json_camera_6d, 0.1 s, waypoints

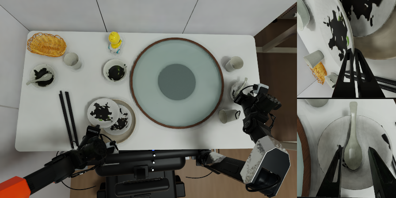R 452 -23 824, 23 -57 79, 94 35 -2, 32. L -219 120 751, 11 -51 85, -28 81 52, 4. Camera 853, 5 -17 -98
{"right": {"position": [0.452, -0.023, 0.824], "rotation": [0.269, -0.745, -0.611, 0.935, 0.353, -0.019], "gripper": 0.032}, "left": {"position": [-0.219, 0.120, 0.751], "rotation": [0.954, 0.295, 0.055, -0.280, 0.809, 0.517], "gripper": 0.004}}

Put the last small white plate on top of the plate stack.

{"right": {"position": [0.451, -0.023, 0.825], "rotation": [0.265, -0.746, -0.611, 0.937, 0.348, -0.017], "gripper": 0.032}, "left": {"position": [-0.195, 0.128, 0.738], "rotation": [0.958, 0.286, 0.000, -0.239, 0.800, 0.551], "gripper": 0.000}}
